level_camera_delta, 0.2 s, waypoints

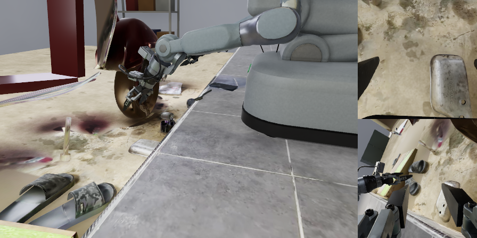R 20 222 1271, -72 33 -61, -16 78 60, 41. L -188 349 947, -53 82 21, 45 7 89, 101. Camera 578, 0 39 92, 100 -1 0

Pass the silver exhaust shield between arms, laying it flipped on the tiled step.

R499507480491497499499 L511520509498499497500
